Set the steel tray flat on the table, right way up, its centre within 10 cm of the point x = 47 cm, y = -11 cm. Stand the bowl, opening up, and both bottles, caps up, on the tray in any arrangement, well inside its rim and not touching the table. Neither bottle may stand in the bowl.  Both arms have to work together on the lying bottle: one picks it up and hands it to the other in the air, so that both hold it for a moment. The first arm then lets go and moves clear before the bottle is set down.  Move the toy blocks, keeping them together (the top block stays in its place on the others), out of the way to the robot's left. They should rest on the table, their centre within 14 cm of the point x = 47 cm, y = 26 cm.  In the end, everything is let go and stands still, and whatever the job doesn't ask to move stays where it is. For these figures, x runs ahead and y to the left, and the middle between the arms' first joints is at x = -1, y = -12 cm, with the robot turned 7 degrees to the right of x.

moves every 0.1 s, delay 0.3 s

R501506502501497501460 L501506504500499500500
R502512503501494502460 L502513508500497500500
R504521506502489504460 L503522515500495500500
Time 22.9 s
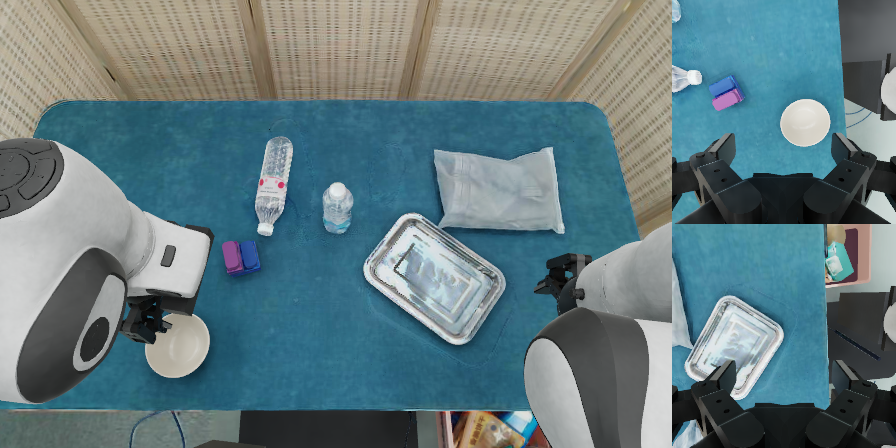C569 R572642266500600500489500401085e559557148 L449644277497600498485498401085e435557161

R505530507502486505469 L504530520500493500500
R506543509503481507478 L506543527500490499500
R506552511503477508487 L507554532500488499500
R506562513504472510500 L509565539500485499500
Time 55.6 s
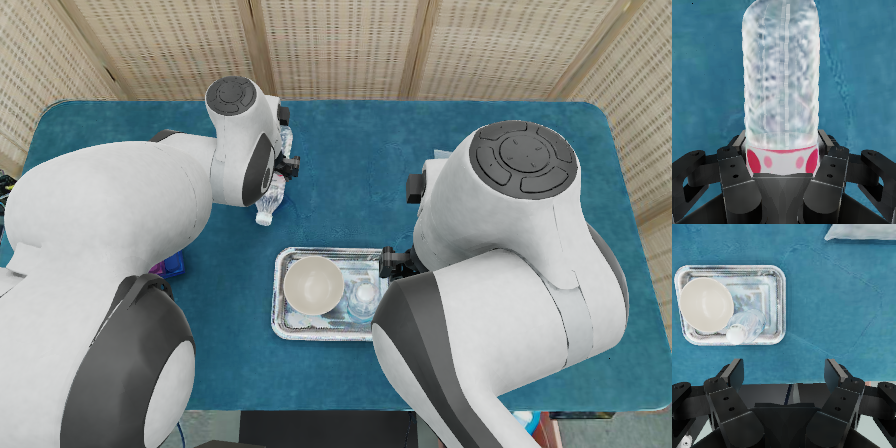C569 R535645283500600500600500497072e573550173 L470700352502599516599500488056e453571250

L501502502
L500502503
L500501504
L500501504
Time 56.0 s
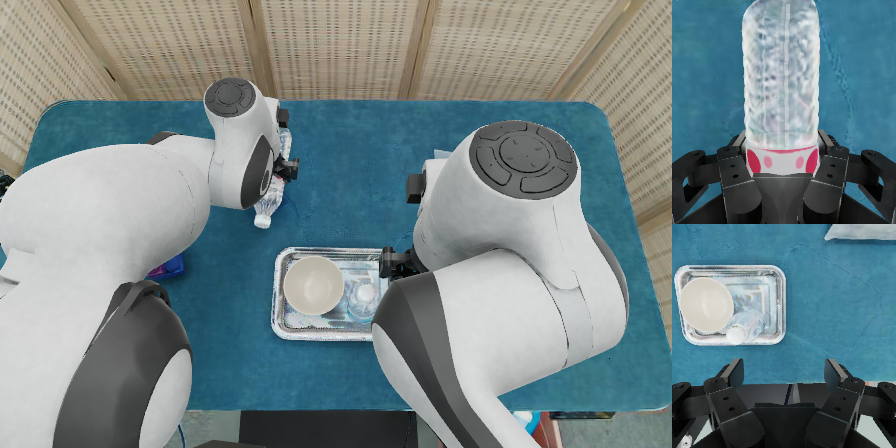C569 R535645283500600500600500497072e573550173 L470700351502599515599500488056e453570249

L500501504
L500501504
L500501504
L500501504
L503500502499498499490
L505499500497496497490
L508498497494494495490
L511497494491491493490
L516494491487488489490
L520492490485485487490
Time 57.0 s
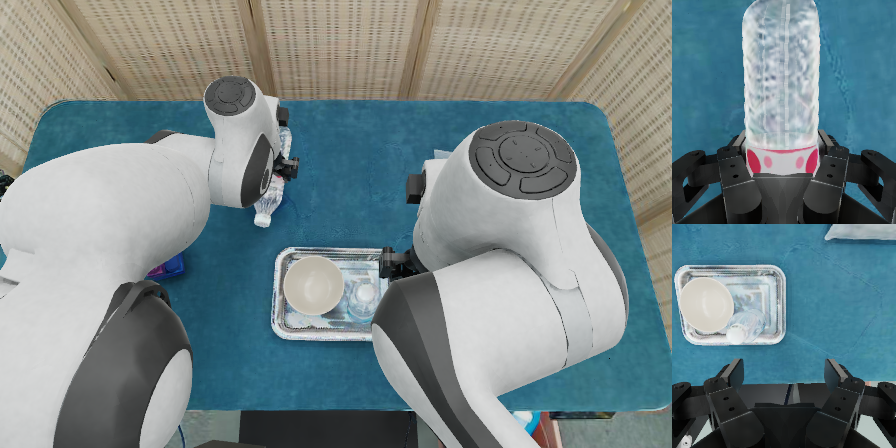C569 R535646283500600500600500497072e573550173 L470699351502599514599500489056e453570249

L525489488482481484490
L528487486479479481490
L531485485477477479490
L532484485475476478490
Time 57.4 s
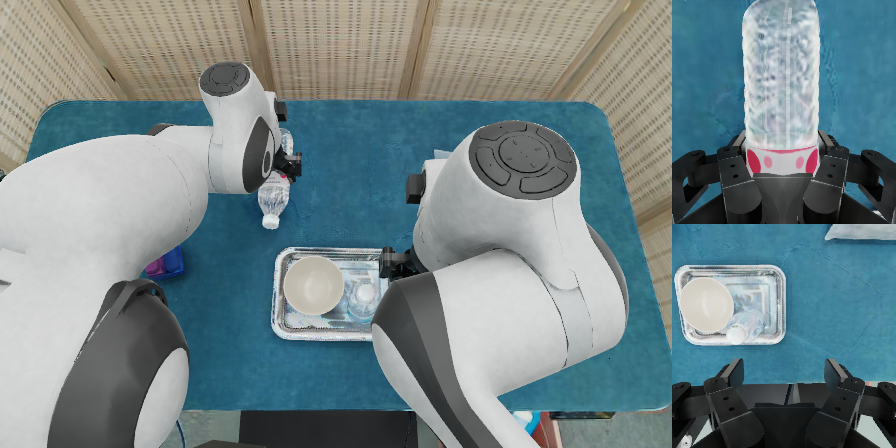C569 R535646283500600500600500497072e573550173 L474697348510599502599490502056e452570250

L533484485474475478490
L534484486474475478490
L535484486474475478490
L535483486474475477490
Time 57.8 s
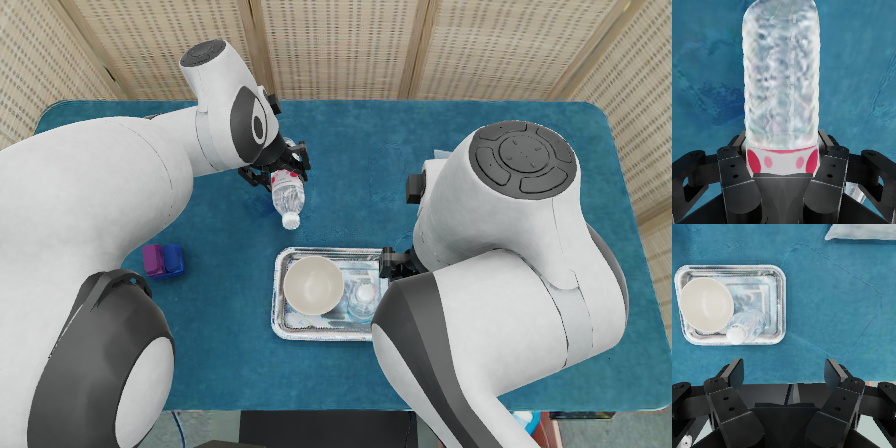C569 R535646283500600500600500497072e573550173 L482692342531594484592474528056e449571251

L535482486474475477490
L535481486473475477490
R497499507 L534480486473476477490
R493498514 L534478486473476477490
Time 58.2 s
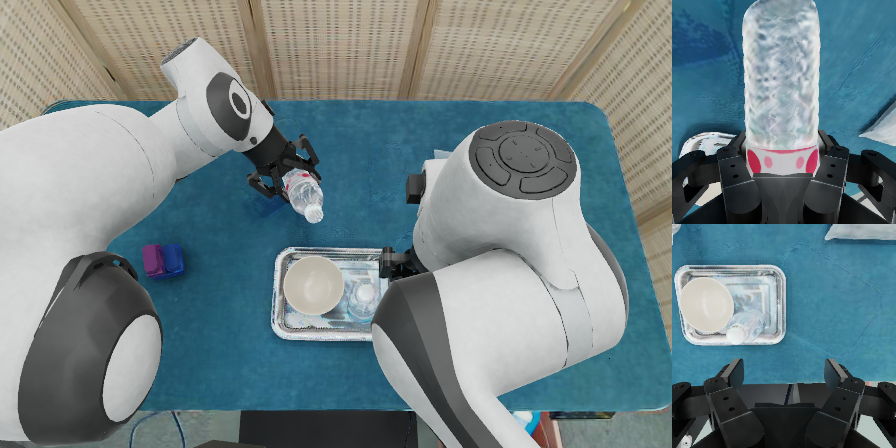C569 R535646283500600500600500497072e573550173 L491688337555579473576467556056e445573254

R488496524 L533478485473476477490
R483494534 L532478483473475478490
R476491548 L531478482474476478490
R470490558 L529477481475477479490
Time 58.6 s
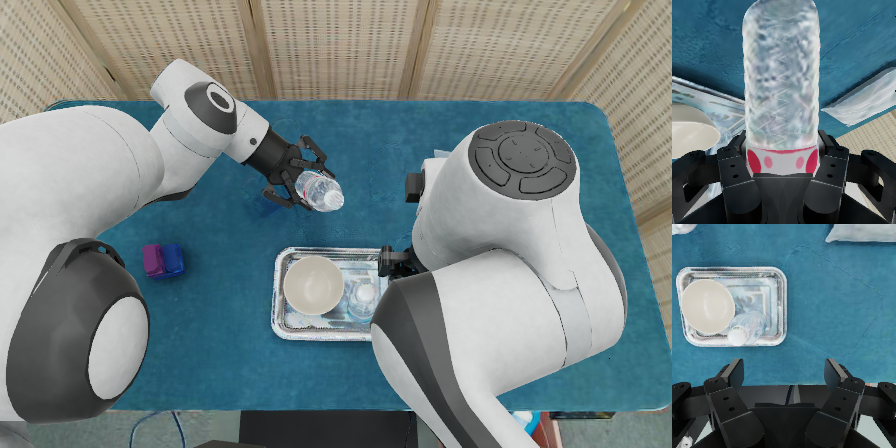C569 R534645284500600501600500497072e572550175 L500683333576558471553471580056e442575256

R467490564 L525478482477480481490
R465491567497500500500 L521478483479482483490
R465492567496500500500 L516479486483485486490
R465491565495500499500 L513480488486487488490
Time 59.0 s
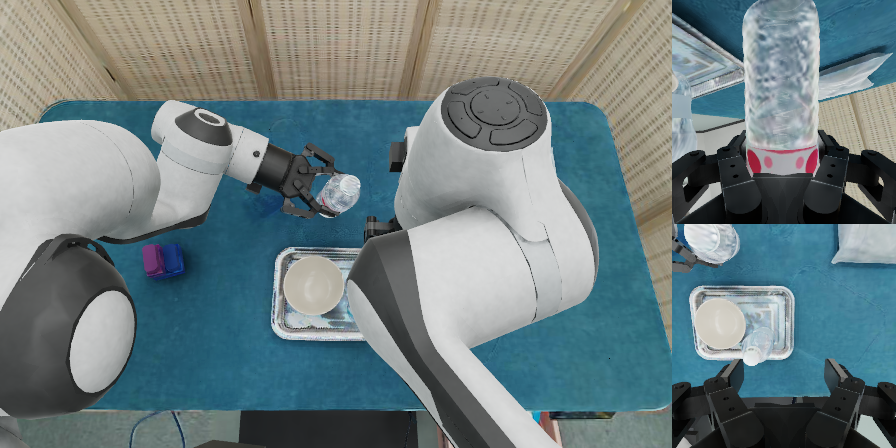C569 R528642297500600504600500497072e567550185 L509679329591535479528484595056e440575256

R469492558495500499500 L509480490489490491490
R472493551495499500500 L507480491490491492490
R477494541496499500500 L504482493493494494490
R482495534496499500500 L502483494495495496490
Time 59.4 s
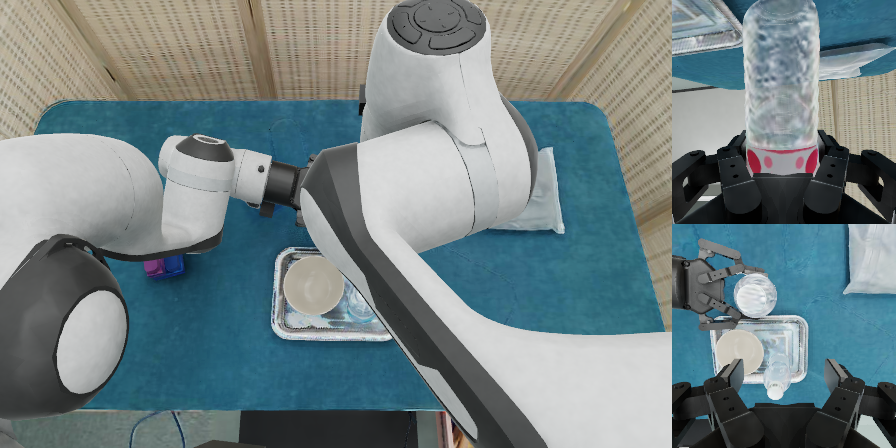C569 R519639314500600504600500496072e558551199 L514678326597522486515495599056e439575256

R488496522496499500500 L500485495496497497490
R492497513496499501500 L500485496497497497490
R494498507496499501500 L500486496497497497490
R496498504496499501500 L500486496498497497490
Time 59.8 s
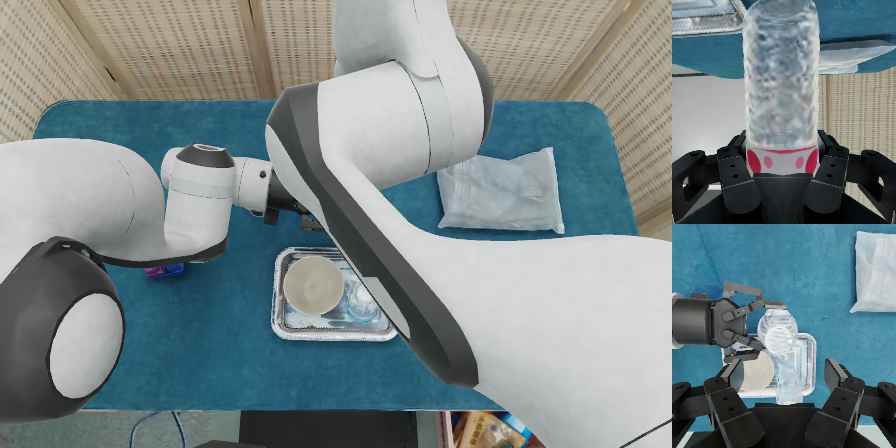C569 R514638324501600503600499496072e553554209 L515677325598519489512498599056e438574255

R497498503496498501500 L499488496498498498490
R497498502497498501500 L499492497
R498499503497498501500 L499496499
R499500503 L500499500
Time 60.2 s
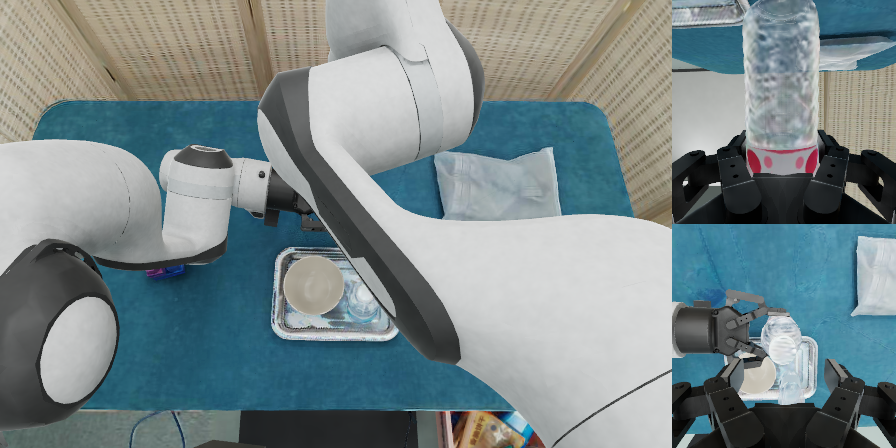C569 R513638325501600502600499496072e551555211 L515674325598517490510500600056e438573254

R501501502
L501502501
L501502501
L501501501
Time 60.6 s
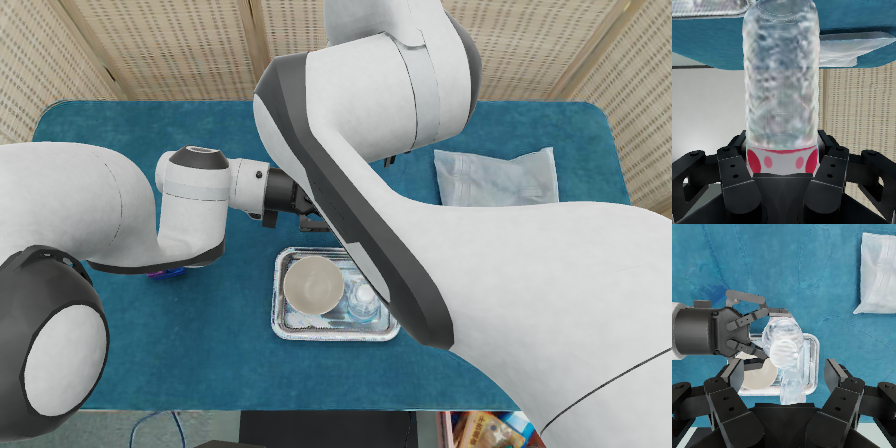C569 R513638326500600500600500497072e551556213 L515673324598516491509500600056e437572253

L501501501
L501501501
L501501502
L501502502
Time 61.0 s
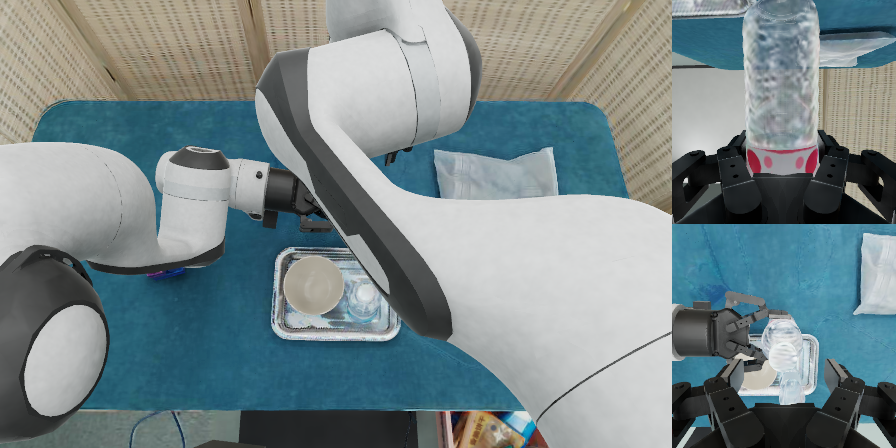C569 R513638326500600499600500498072e551556214 L515673324598516491509500600056e437572253

L501502502
L501502502
R500508498 L501501502
R499514497 L501501502
R499520496 L501501502
R499520497 L501501502
R499520500 L501502501
R499518501 L501502501
R499517502
R499516502
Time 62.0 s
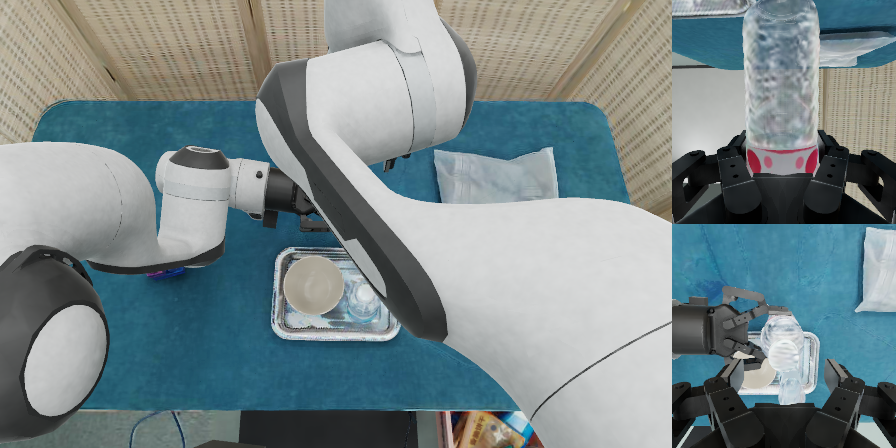C569 R513642325501600498600499498072e550557214 L515673324598516491509500600056e437572253

R499516502
R499516502
R499515502
R499512502
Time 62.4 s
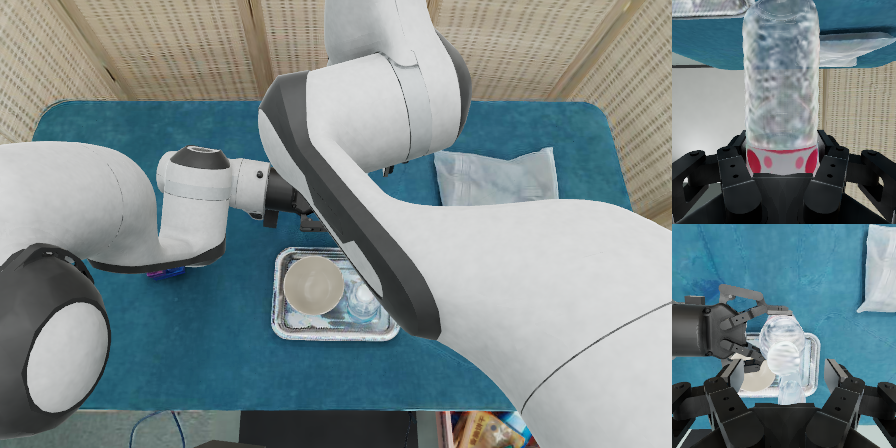C569 R513645325501600498600499498072e550557214 L515673325598516491509501600056e437572253

R498510502
R498507502
R498507501
R499506501502501501460
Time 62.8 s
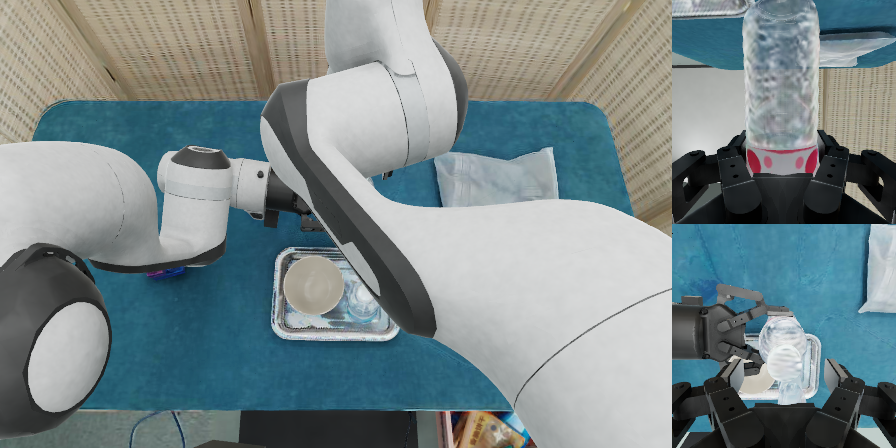C569 R513647325501600498600499498072e550557215 L515673325598516491509500600056e437572253

R499506502502501501460
R500505501502501501460
R500504500501501500460
R500501499501501500460
